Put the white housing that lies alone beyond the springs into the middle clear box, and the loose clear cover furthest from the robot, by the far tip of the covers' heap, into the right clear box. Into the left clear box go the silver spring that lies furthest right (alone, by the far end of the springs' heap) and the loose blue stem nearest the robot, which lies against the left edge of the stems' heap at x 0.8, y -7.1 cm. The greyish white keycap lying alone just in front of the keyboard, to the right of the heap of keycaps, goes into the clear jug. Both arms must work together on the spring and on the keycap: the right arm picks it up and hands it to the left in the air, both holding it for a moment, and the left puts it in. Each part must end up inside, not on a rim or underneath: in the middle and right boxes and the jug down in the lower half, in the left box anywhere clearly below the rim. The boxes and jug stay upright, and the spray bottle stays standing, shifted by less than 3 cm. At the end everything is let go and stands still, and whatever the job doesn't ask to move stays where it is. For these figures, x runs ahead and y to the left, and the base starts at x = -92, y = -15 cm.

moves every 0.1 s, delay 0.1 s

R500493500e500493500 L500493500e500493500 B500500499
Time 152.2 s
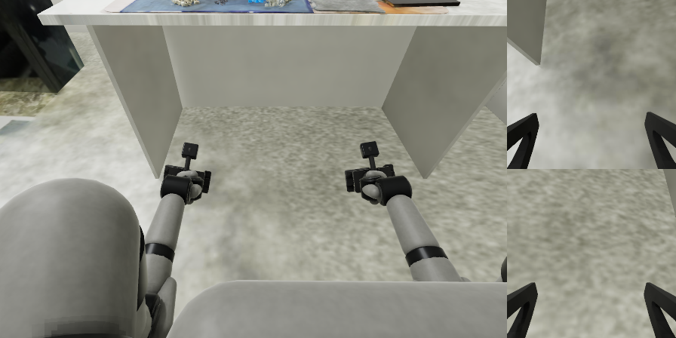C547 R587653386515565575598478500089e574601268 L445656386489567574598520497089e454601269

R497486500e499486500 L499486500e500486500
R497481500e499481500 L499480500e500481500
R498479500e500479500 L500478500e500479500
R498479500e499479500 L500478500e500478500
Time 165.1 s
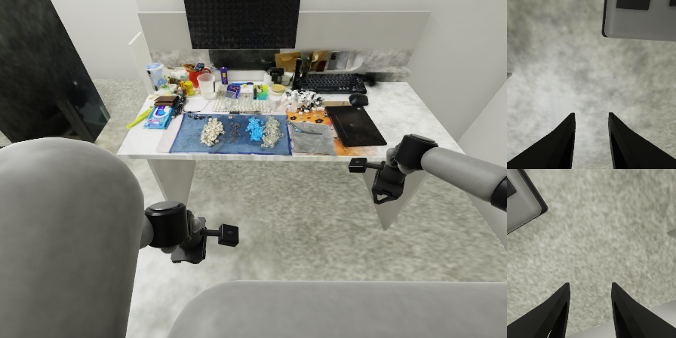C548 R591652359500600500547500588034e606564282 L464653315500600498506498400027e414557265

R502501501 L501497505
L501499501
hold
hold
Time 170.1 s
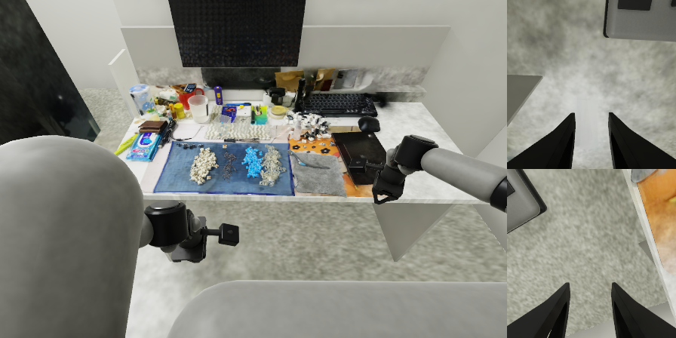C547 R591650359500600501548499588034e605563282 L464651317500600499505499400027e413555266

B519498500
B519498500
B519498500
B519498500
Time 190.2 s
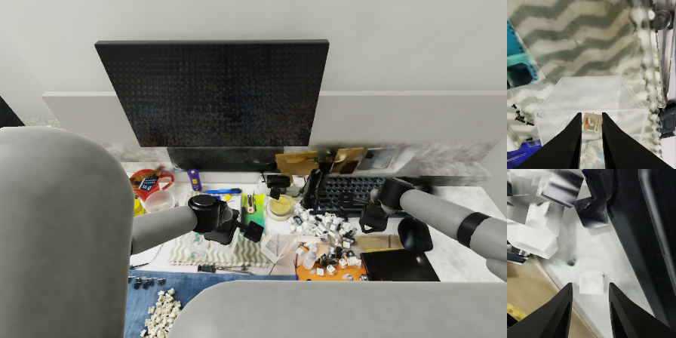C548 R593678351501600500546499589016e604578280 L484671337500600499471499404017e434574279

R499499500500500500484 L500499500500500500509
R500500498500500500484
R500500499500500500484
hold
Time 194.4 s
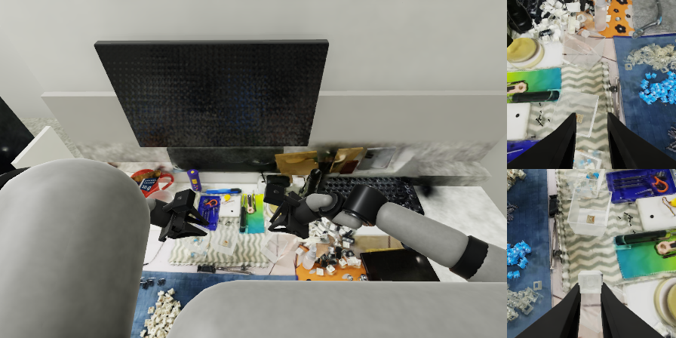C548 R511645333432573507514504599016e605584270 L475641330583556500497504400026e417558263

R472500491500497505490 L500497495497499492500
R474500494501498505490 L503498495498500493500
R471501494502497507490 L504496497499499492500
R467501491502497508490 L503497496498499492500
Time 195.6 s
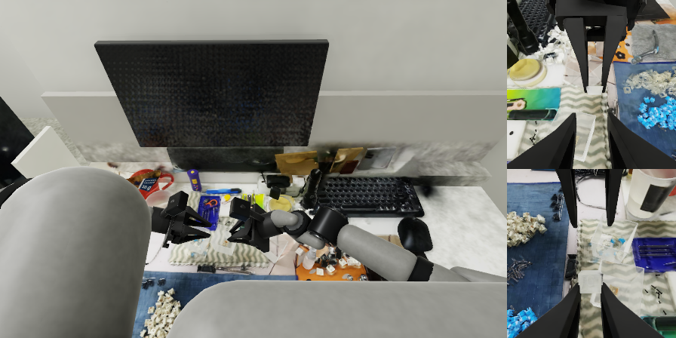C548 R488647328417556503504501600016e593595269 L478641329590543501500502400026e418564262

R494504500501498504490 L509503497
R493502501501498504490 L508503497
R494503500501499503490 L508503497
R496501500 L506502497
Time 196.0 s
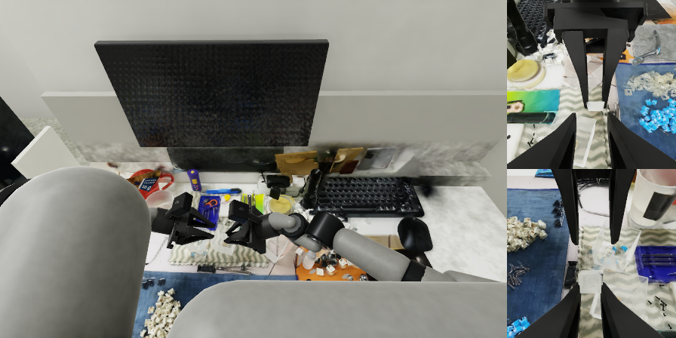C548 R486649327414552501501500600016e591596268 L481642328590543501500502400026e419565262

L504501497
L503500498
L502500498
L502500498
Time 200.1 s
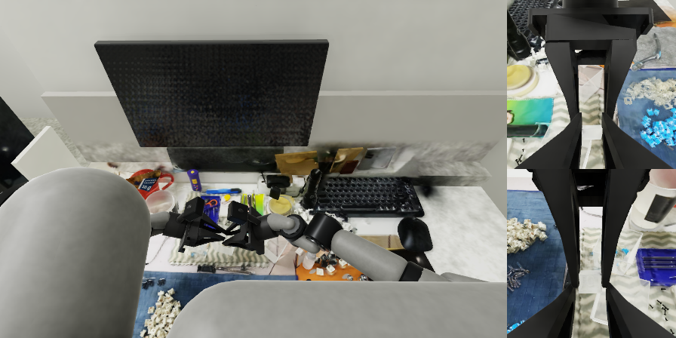C548 R486649328414551501501499600025e591596268 L487644327591541499499501400016e421569263

R524494497
R531491493
R522497489502495494500 L488492500
R511504487504490488500 L477485500
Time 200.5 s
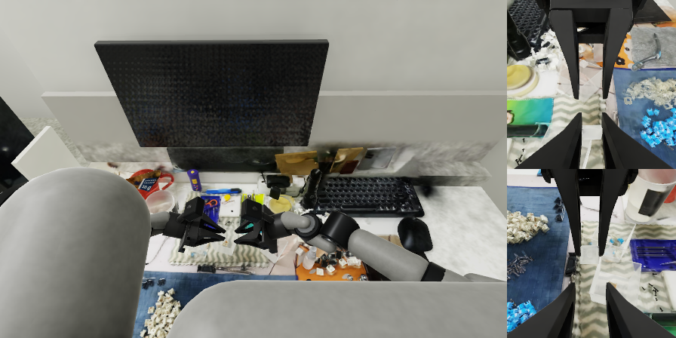C548 R496648326416554501501498600025e597593267 L486644327591541500499501400016e420567263

R500503485506487486500 L471486505501501505490
R498501489507488487500 L472490509502503509490
R497504486507488486500 L476492516504505514490
R496505485506488486500 L477497516504506517490
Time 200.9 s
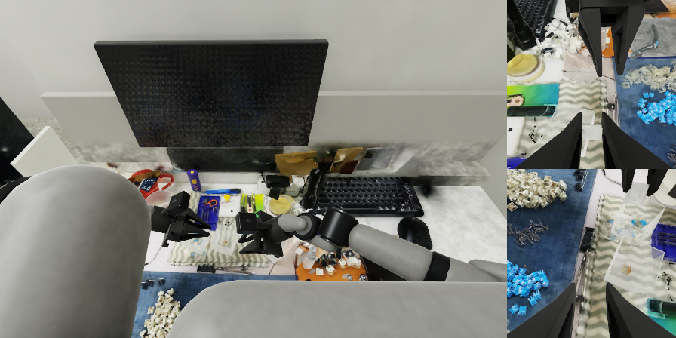C548 R496651320429570493483492598025e598588271 L475641330586551498497502400016e418562263

R494502486507488487500 L478498518504505518490
R495503488507489487500 L477499518504505518490
R496504486507488486500 L477498519504506517490
R496505486507488486500 L478497519504506517490
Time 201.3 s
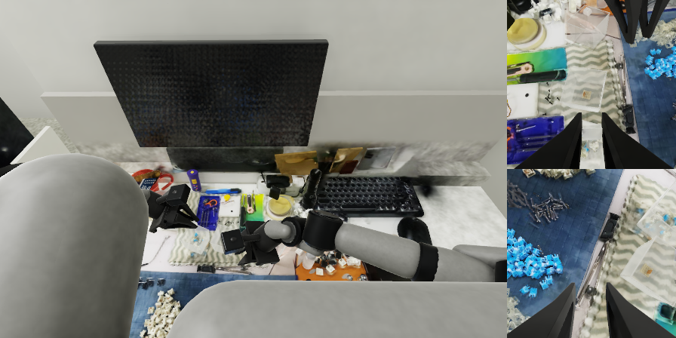C548 R494654314446583490465488593025e595586277 L466642336570571495488505401016e417557266

R497505487507489486500 L478498519504505517490
R498507487506489486500 L480499519504505517490
R497507487506489486500 L481498519504506517490
R497506489507489486500 L481497520504506517490
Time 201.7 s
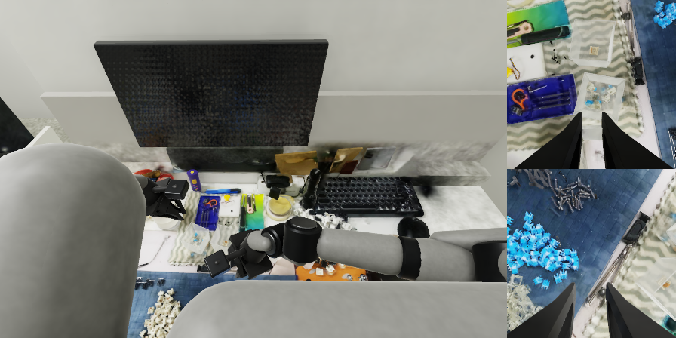C548 R493657308465593490448489585025e589583284 L456644342549587495480506402016e418555269

R497506488507488486500 L480497520504505517490
R497506487507488485500 L481498520504505517490
R497506489507489485500 L481498519503505517490
R496505489507489486500 L481499519503505517490
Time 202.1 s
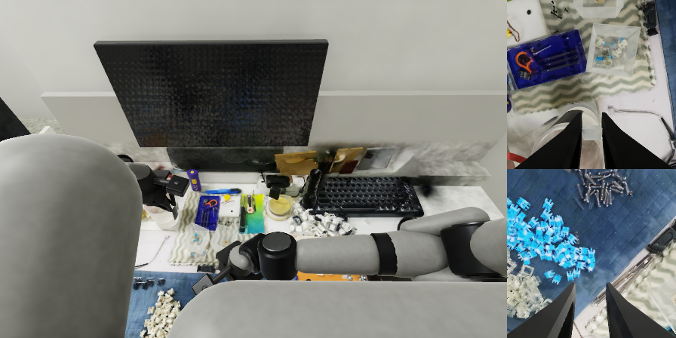C548 R492660302486599494433495574025e581581290 L447644350526597498472505404016e419555272

R497507492506491489500 L482499517503505516490
R497508494504493492500 L484501512502504514490
R500508496503495494500 L487500510502503511490
R501509498502497496500 L490500508501502508490
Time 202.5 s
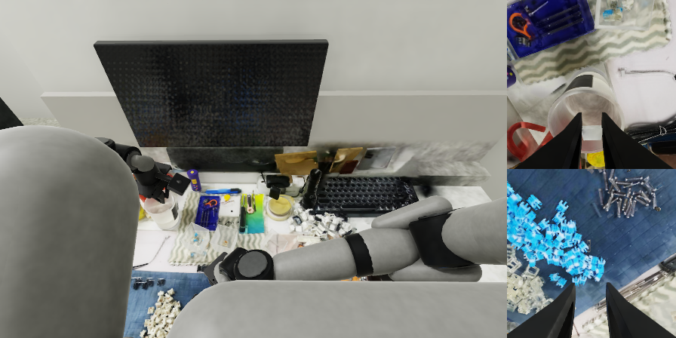C548 R491664299498600500426499567025e573580293 L441645356506600501465503406016e421556274

R501510499 L491500506500502507490
R501510499 L493500505500501506490
R500508496 L494499505501501505490
R499507497 L494499505501501504490
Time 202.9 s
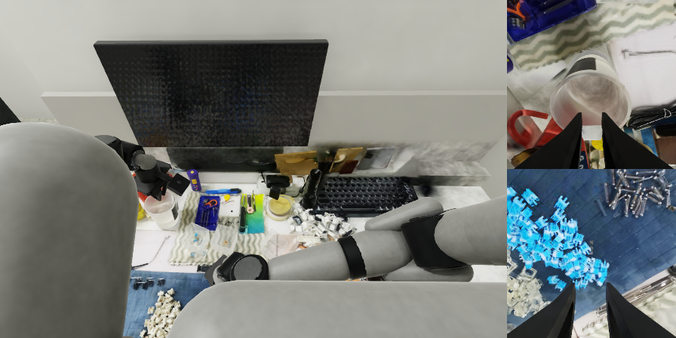C548 R492667300501600500426500567025e571581293 L438645358498600503463502407016e422556276

R500508498 L493500504500501505490
R500508498 L494500504500501505490
R499505498 L498499503
R499501498 L499499501
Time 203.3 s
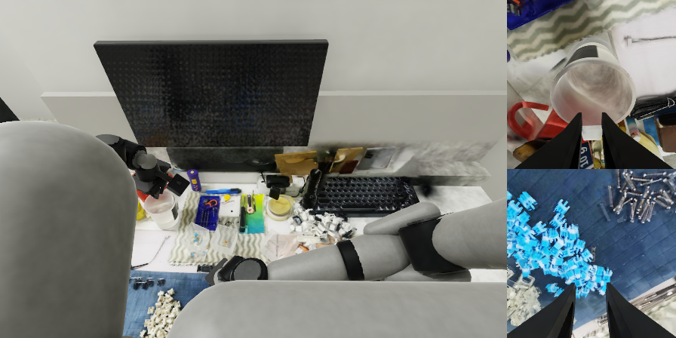C548 R492670299501600500425501567025e570582292 L436645359493600504462501408016e422557276

hold
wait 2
L498499500
hold
hold
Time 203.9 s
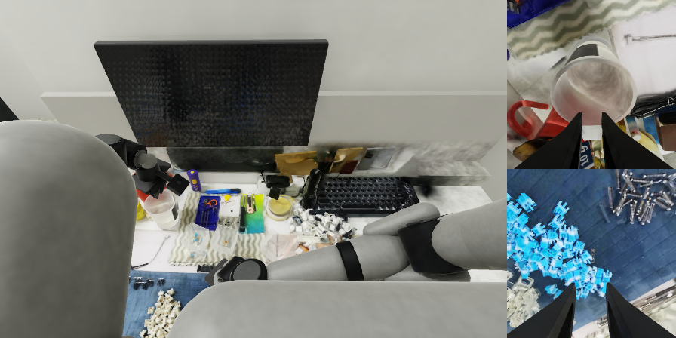C548 R492670299501600501425500566025e569583292 L436645360493600503462500408016e422557277

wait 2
R493502496500501500489 L499504499
R487505492500501500489 L499508499
R484506489500501500494 L499511499
R485506489 L500513499
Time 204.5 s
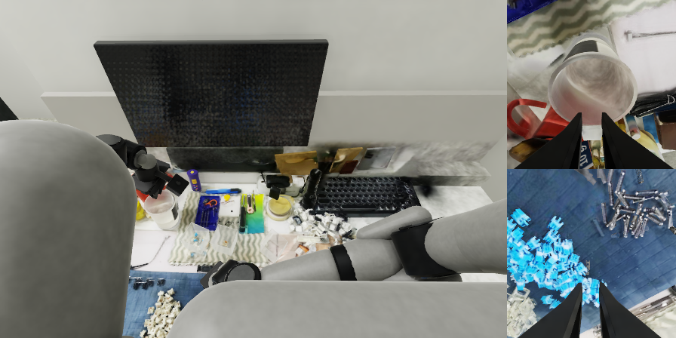C548 R487671297500600501425500566013e566584291 L434647360491600503463499407016e423558277

R489507492 L500514499
R492508494 L501513501
R497508498 L502511501
R500508499 L501509502
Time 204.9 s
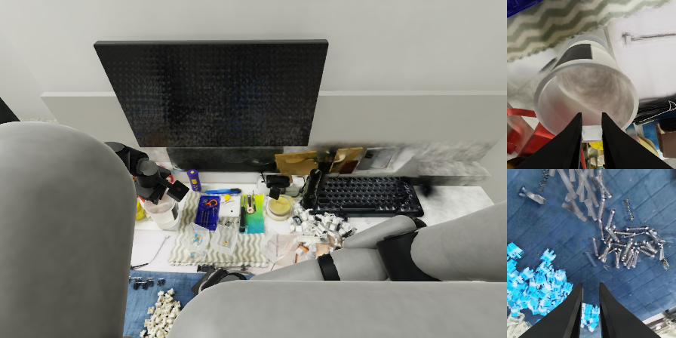C548 R484674294500600501426500567013e562587289 L434653358491600501462498407016e424561278

R502506499 L501508502
R503505497 L501508502
R505502497 L502508502
R508502497 L502508502
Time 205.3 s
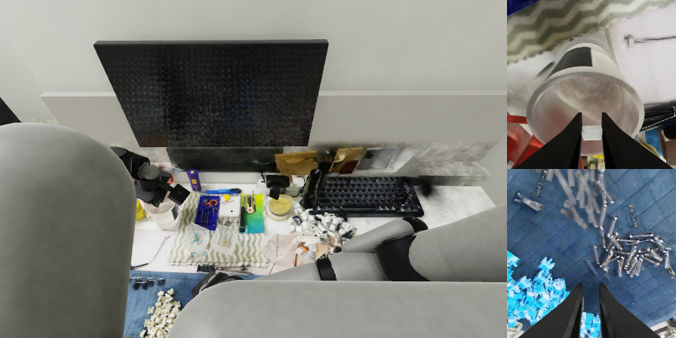C548 R484676294500600501426499567013e562588288 L433656358491600501462498407016e426563278

R510502500 L502508502
R509501503 L502509502
R508500505 L502509502
R507499507 L502509502
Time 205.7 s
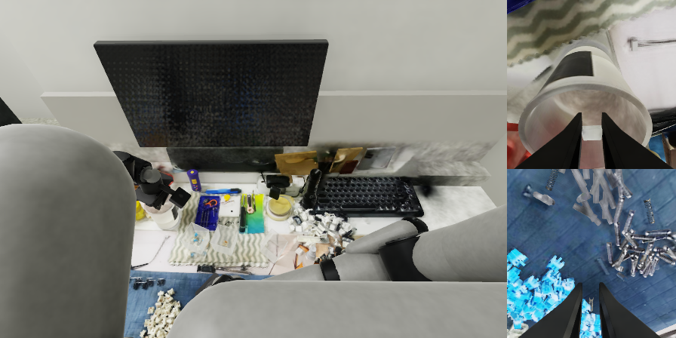C548 R486677293501600501426500567013e563588288 L433659359491600501462498407016e427565279

R507499508 L502508502
R507498508 L502508502
R508499507 L502506502
R507499507 L502505502
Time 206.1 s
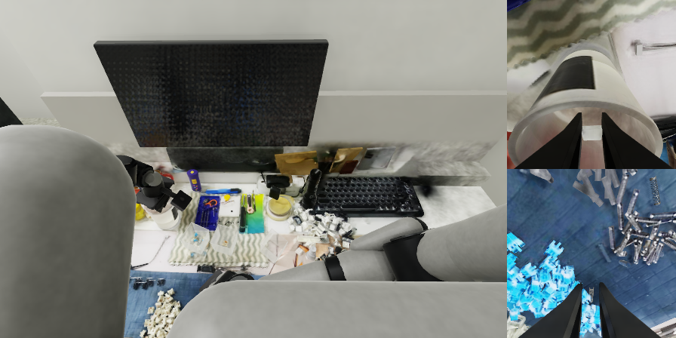C548 R488677296501600501425500566013e565587289 L434663359491600501462498407016e428567280

R507500506 L502504502
R506500506 L502505502
R505501504 L502505502
R503502503 L501505502
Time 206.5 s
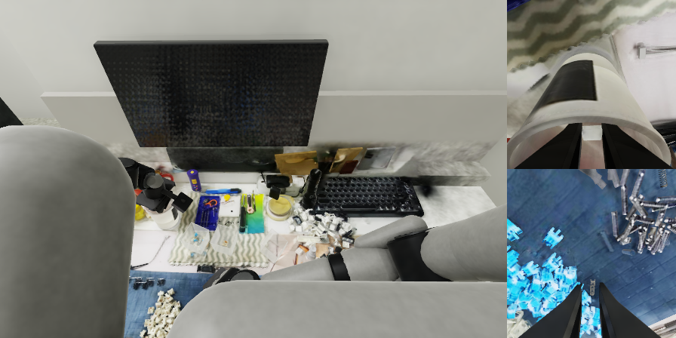C548 R490677297501600501425500566013e566586289 L434665359491600501462498407016e429568280

R503502503 L502502502
R503500502 L502501502
R504500502 L502500502
R503501502 L501500502
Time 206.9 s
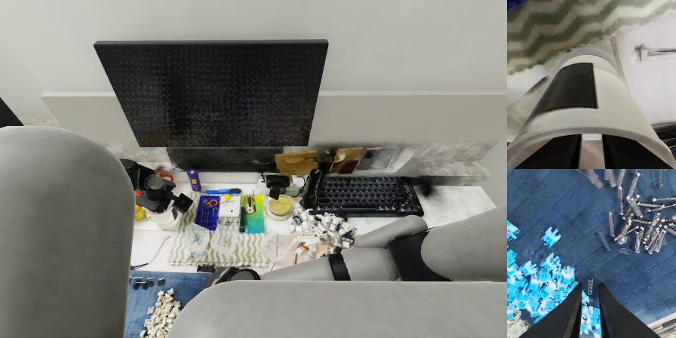C548 R489677297500600501425499566013e566586289 L434665359491600501462498407016e430569281

R503501502
R503500502
R503500501
R502500500
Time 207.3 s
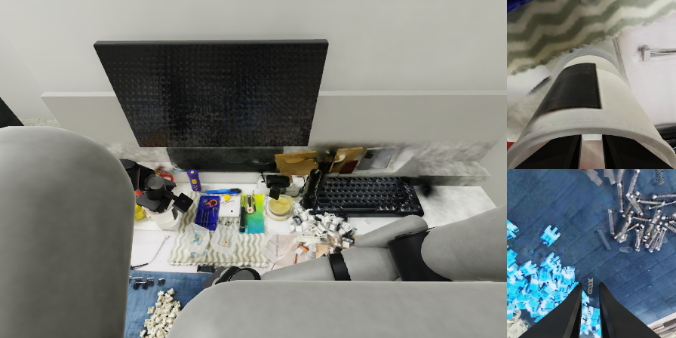C548 R489677298500600501425499567013e567586289 L434666359492600502462499407016e430569281

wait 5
R501498500
R501497501
R501498501
R500500501
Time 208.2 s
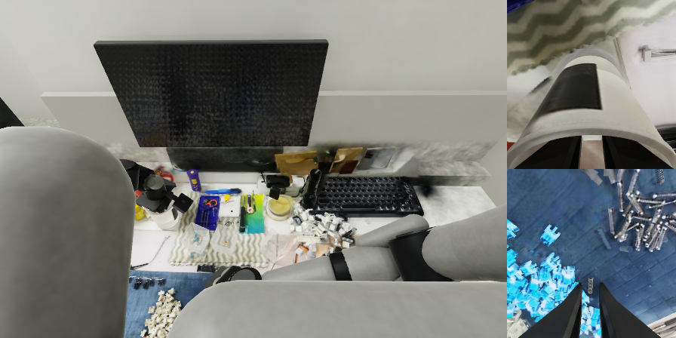C548 R490677298500600501426500567013e567586289 L434666359492600503462499407016e430569281

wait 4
R500498501
R501497501
R501498501
R501500502
hold
hold
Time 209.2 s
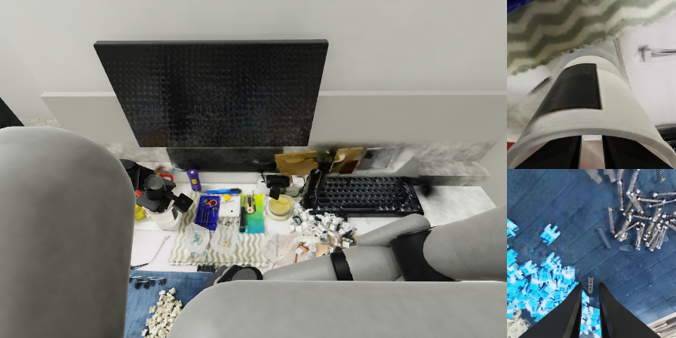C548 R491677298500600501426500567013e567586289 L434666359492600503462499407016e430569281

hold
hold
hold
hold
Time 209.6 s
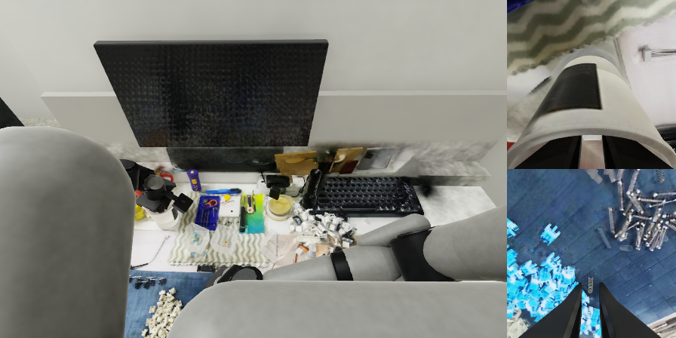C548 R491677298500600501426500567013e567586289 L434666359492600503462499407016e430569281

hold
hold
hold
R501498501
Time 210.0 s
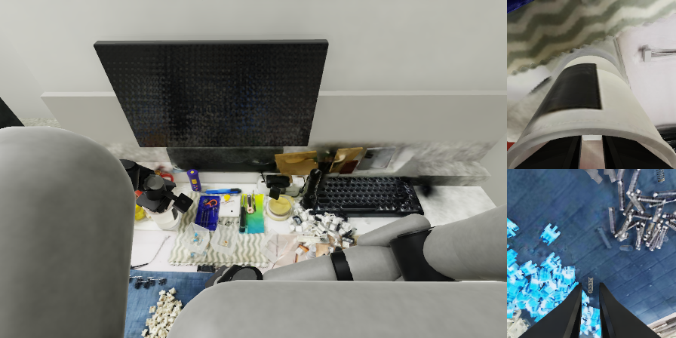C548 R491677298500600501426500567013e567586289 L434666359492600503462499407016e430569281

R501497501
R501498501
R501499500
hold
hold
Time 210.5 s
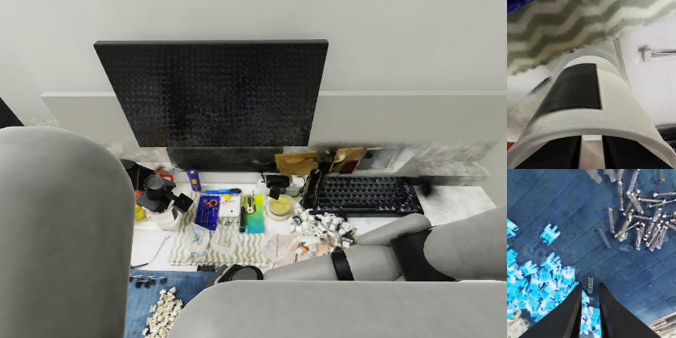C548 R491677299500600501426500567013e567586289 L434666359492600503462499407016e430569281

hold
hold
R500499499499501500486 L500499500500500500514
R500499499499501500486 L500499500500500500505
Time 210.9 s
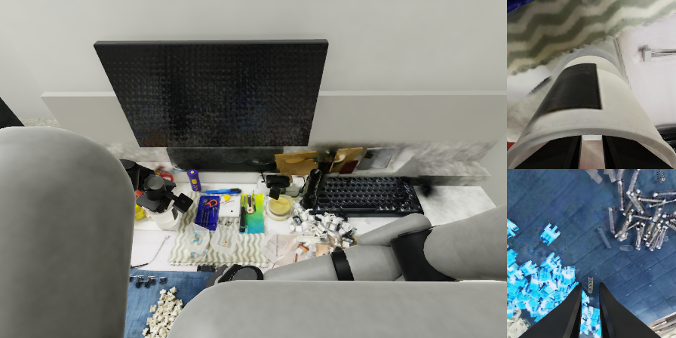C548 R491677299500600501426499567003e568586289 L434666359492600503462499407017e430569281

R500499498
R499499498
R499499498
R499499498
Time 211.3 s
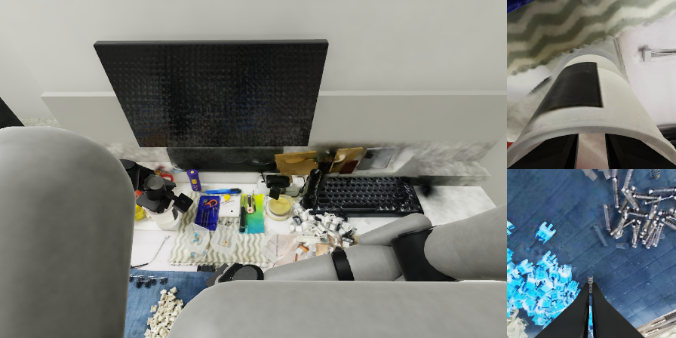C548 R491677299500600501426500567002e568586290 L434666359492600503462499407021e430569280

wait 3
R499493499 L500493500
R500488500 L501487500
R500484502 L501481499
R498483504 L498480499
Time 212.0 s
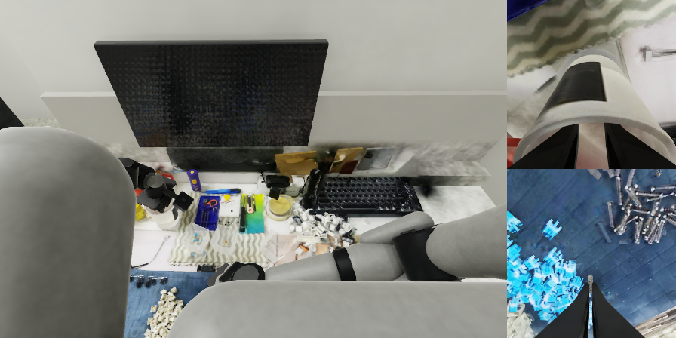C548 R492675299501600500427501568002e569585290 L435663360493600504461501408021e429568280

R499483507500502504498 L497474499
R499483510498504508498 L497469499
R501483517497507510498 L500468498499500500500
R501482520497507510498 L501470496499499499500
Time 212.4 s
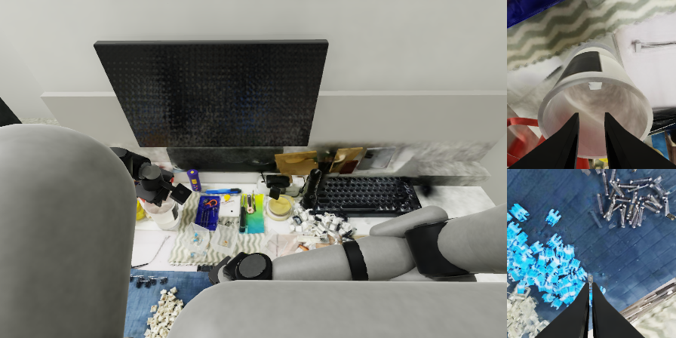C548 R492669302493600496431498572002e574583291 L435652360494600504461501408021e424561277

R500482518497507510498 L508480489497497491500
R500483518497507510498 L514489484496495485500
R499483518497507511498 L517494482496495483500
R499483517496508511498 L519496480496495483500
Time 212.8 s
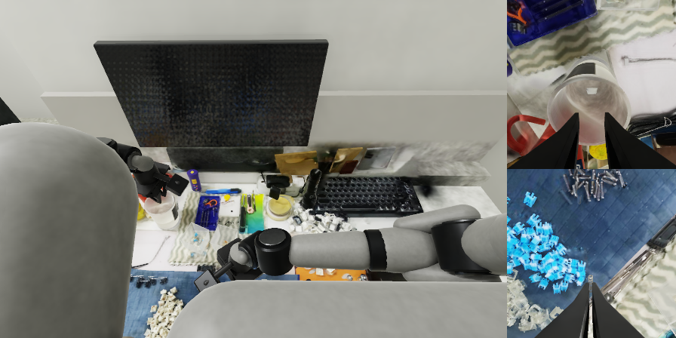C548 R493663310479597493440493579002e582581289 L440646355511599499467503406021e421556275

R499483515496508511498 L521496482496495482500
R499483515496507511498 L520496483496495482500
R499483515496507511498 L520496483497495482500
R500483516497508510498 L519496482497495482500
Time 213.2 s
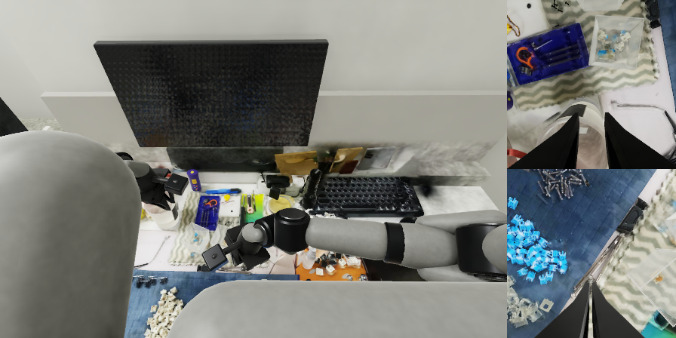C548 R494657317464593489450491586002e588581287 L450645348537593496475506403021e419555271

R499483515497507511498 L519496482496495483500
R498482515496507511498 L520495484496495483500
R499484516496508510498 L520495484496494482500
R497484515497507511498 L519496483496494482500
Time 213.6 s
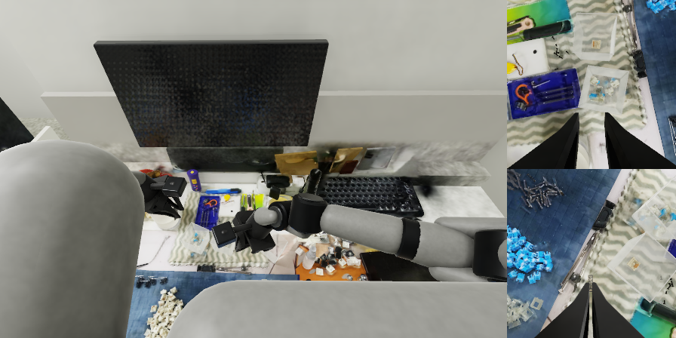C548 R494651323450586489462490592002e592582284 L459642341559580495483506402021e418556268

R495487512497507511498 L518497482496494482500
R495490510496508511498 L517497482496495482500
R493493505496508511498 L518497482496495483500
R493495504497507511498 L519497482496495483500
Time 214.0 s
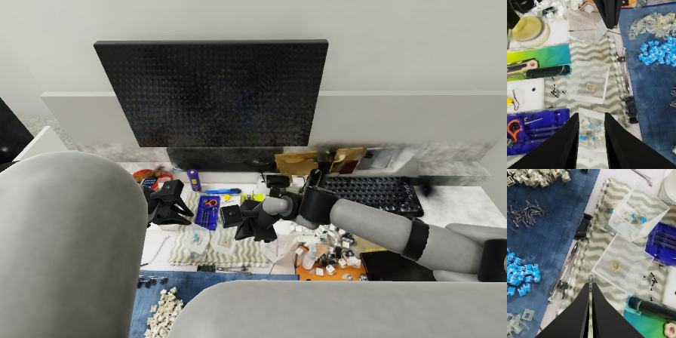C548 R494647327439578490472491596002e594584281 L466641336576565496490505401021e418558266

R492497502496507511498 L520498482495495482500
R492499503496508510498 L520500484495494482500
R491500501496508510498 L518504487496496488500
R491503500496508510498 L520505489498499494500
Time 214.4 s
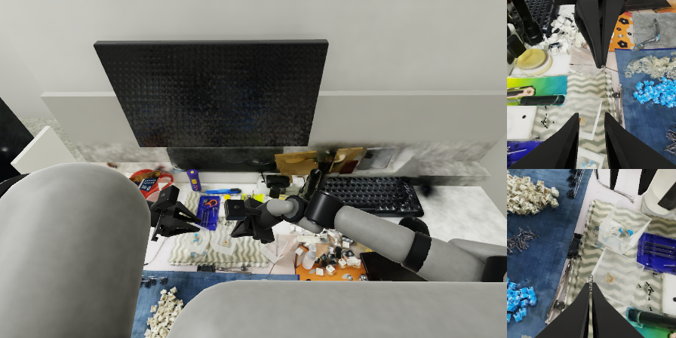C548 R491646328426567493485493599002e594589276 L473640330590544500499501400021e418562263

R494502501498505506498 L512502495
R493501501498504506498 L511501499
R491498503499505508498 L512503499
R492500502498506507498 L514503499
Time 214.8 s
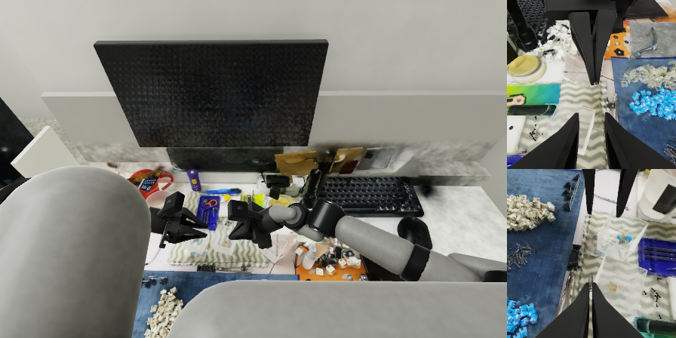C548 R489648328420559496492496600002e593592272 L477641329590543500500501400021e419565263

R494501499498503504498 L510502498
R495498502500503504498 L507502498
R495497505500504504498 L508503498
R494499503499504505498 L510504498
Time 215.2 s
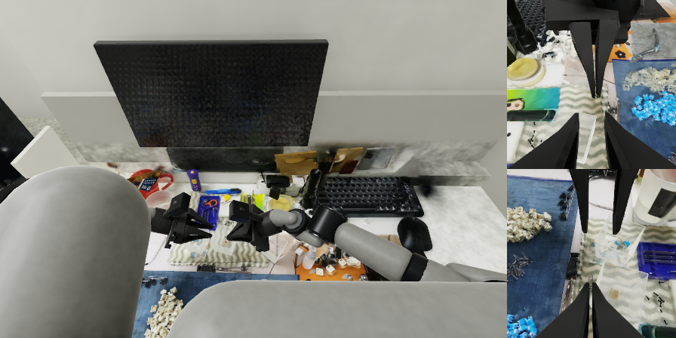C548 R488649328417555498497498600002e592595270 L479642329590543500500501400021e419566263

R493499502498504505498 L511503498
R494499502499504504498 L510503498
R496498502500502503498 L507502498
R497498503 L504501498
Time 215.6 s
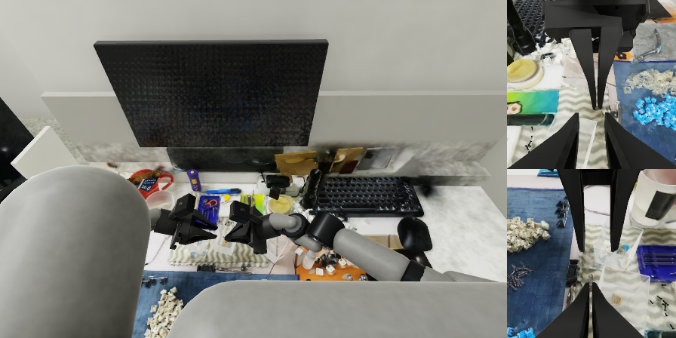C548 R486649327414551500500500600002e591596268 L482643329591542500499501400021e420567263

R498498504 L503501497
R497497502 L503501497
R497496502 L503500498
R498497502 L502500498
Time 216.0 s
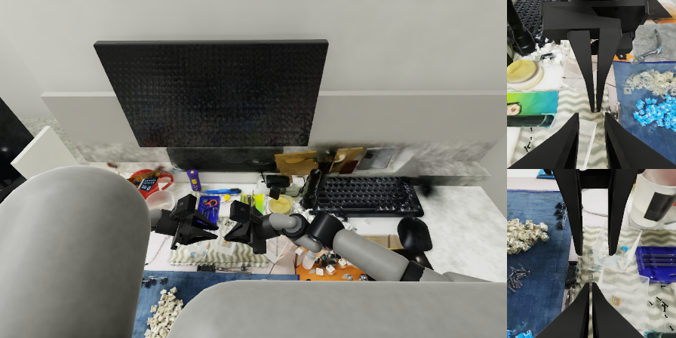C548 R486649328414551500501500600002e590596268 L482643328591542500499501400021e420567263

R499498502
hold
hold
hold
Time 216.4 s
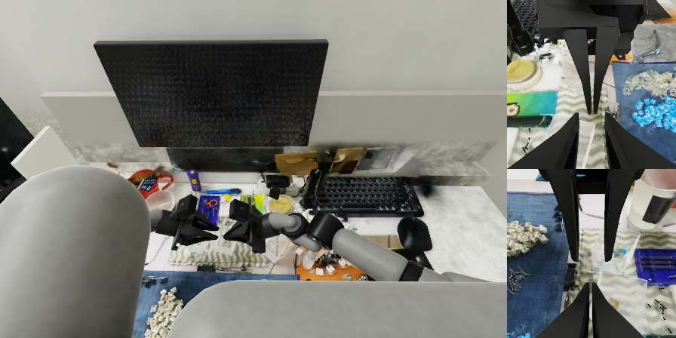C548 R486649328413550501501500600002e590596268 L482644328591542500499501400021e420567263

hold
L503501499
L506503499
L507503500
L507502500
L507502501
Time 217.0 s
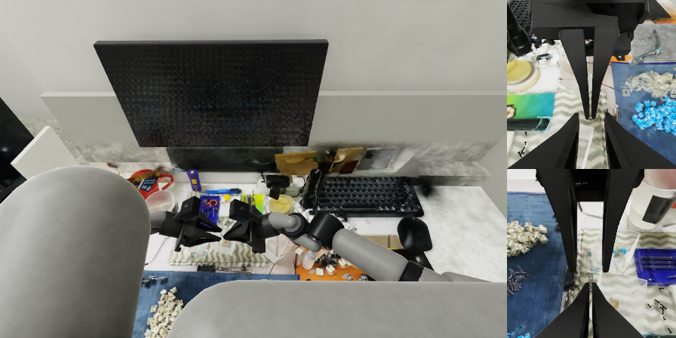C548 R486649328413550501501500600002e590596268 L485645328591542499499500400021e421568263

L505502501
L502500501
hold
hold
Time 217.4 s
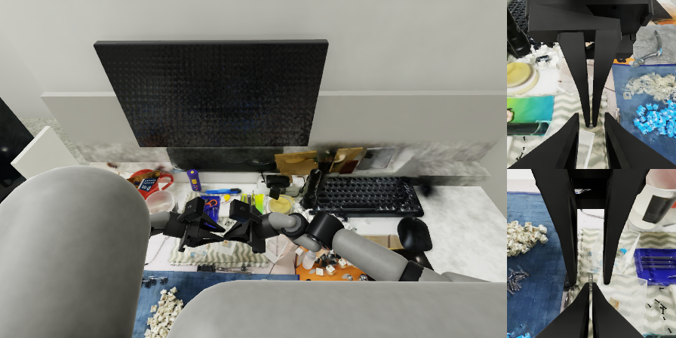C548 R486649328413550501501500600002e590597268 L486645328591542499499501400021e421569263

hold
L499500500499500501479
L499500500499500501479
L500499500500500500492
hold
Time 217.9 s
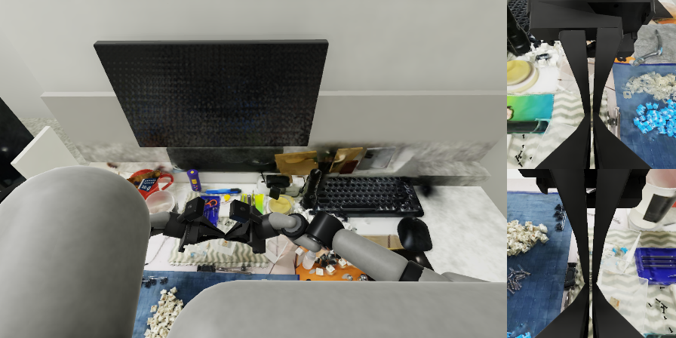C548 R486649328414550500501500600002e590597268 L486646328590543499499500400002e421569263

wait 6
R500499500500500500525
R500499500500500500525
R500499499500500500518
L499498502
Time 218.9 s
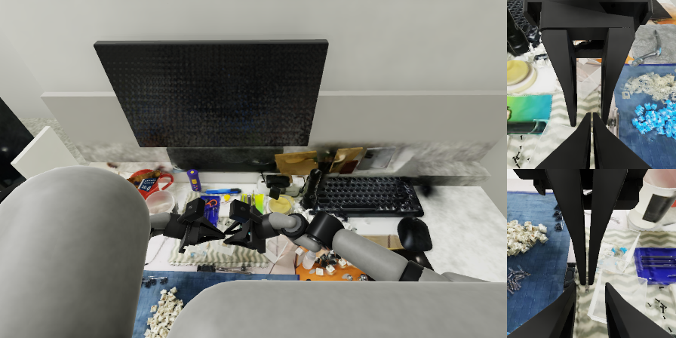C548 R486649328414550501501500600025e590596268 L486646327591542499499499400002e421569263

L499498502
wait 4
R506498500
R513497500
R525494499
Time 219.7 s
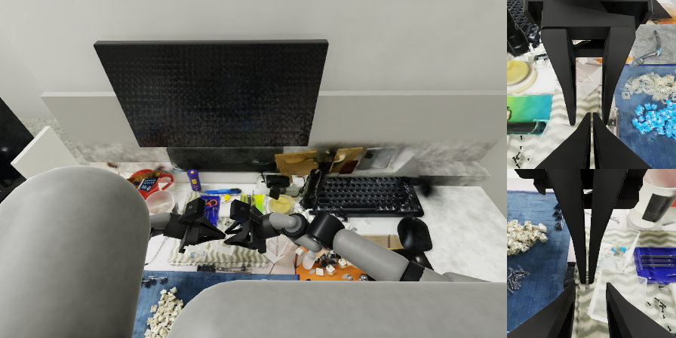C548 R488649328414550501501500600025e592595267 L486646327591542499499499400002e421569263

R534492498
R526496495503494496500 L492494500
R515502493506488493500 L485488500
R507501494508485492500 L479489502
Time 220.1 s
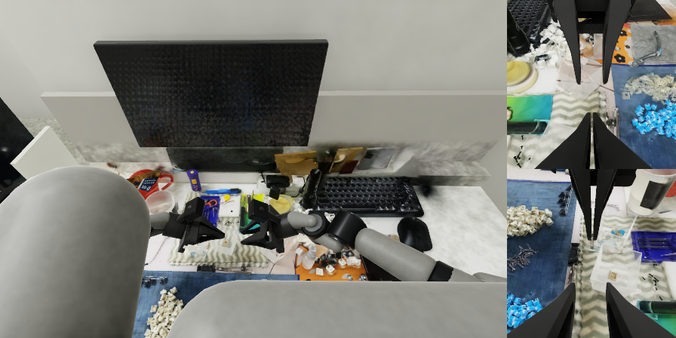C548 R497647326416554497494496600025e598591267 L484644328591542500500500400002e420568263

R506500497509485492500 L478492503500501502498
R508505496509485491500 L484497503501502506498
R508506495509485491500 L488501502502503511498
R508506494508485491500 L491503502502504513498
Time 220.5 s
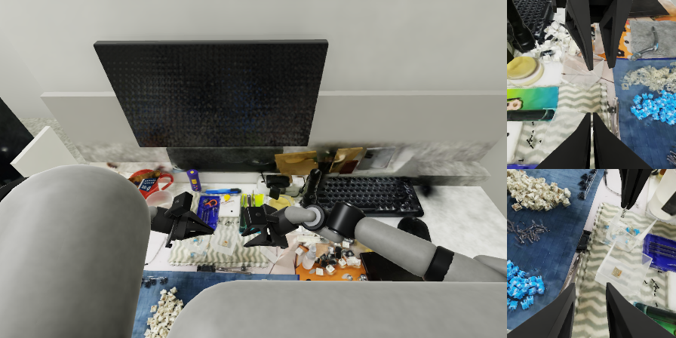C548 R499648324424564488473486595025e599588272 L478643329587549498497501400002e419564263

R508506494508485491500 L494502503503504512498
R507506495509484491500 L492504503502503512498
R506505495509484491500 L493505502502503512498
R506504495509485491500 L493505503502503513498
